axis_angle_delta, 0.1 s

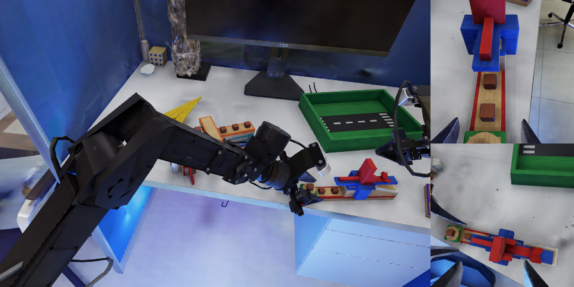R 298 -343 170, 54 25 -80, 25 -96 -13, 52. L 306 -235 29, 2 -88 -48, -100 -3 0, 52. Camera -57 8 536, 71 -2 -71, 0 -100 3

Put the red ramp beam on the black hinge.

right position: 0.0 0.0 0.0; rotation: -0.09 0.13 -0.99 0.1; gripper: 5.3
left position: 0.2 -0.5 -1.0; rotation: 0.84 0.27 0.46 1.2; gripper: 5.4
